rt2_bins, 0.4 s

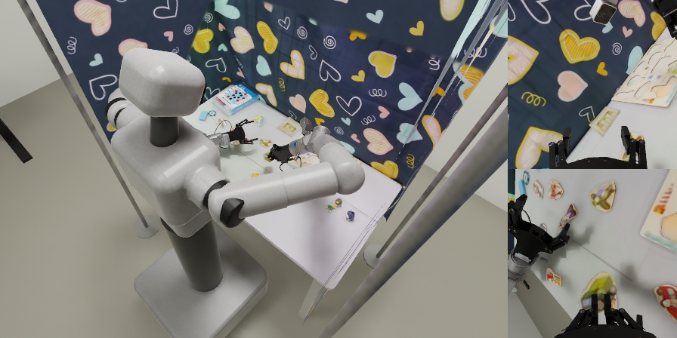R 400 -31 102, -16 64 -75, 32 -68 -65, 8. L 448 124 100, 89 -46 3, -32 -66 -68, 69. Camera -247 -557 1118, 43 42 -80, 70 -72 0

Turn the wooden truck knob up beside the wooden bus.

0 134 139 120 107 111 136 255 156 152 122 106 158 154 0
